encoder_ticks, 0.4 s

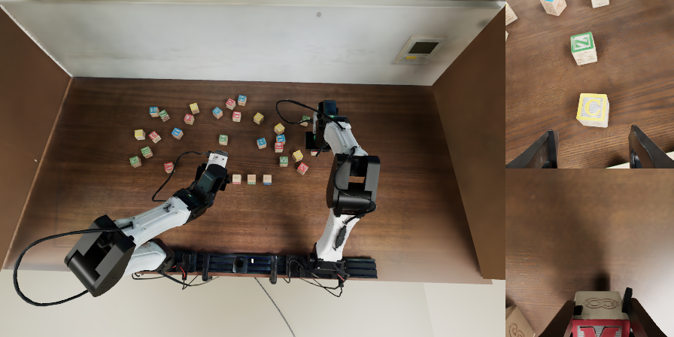R joints -2 119 85 -45 0 -3, 434 -264 39, 20 0 -98, 3 -100 1, 30. L joints -39 78 30 6 -28 -8, 317 99 100, 80 -3 -60, -17 -97 -18, 44. Camera -9 -43 933, 36 2 -93, 4 -100 0
2026,3402,3011,1538,2050,2018,30,1610,2939,2393,2120,1726,1956,44

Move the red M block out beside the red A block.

2011,3388,2967,1567,2042,2009,19,1792,2909,2444,2009,1935,2196,50
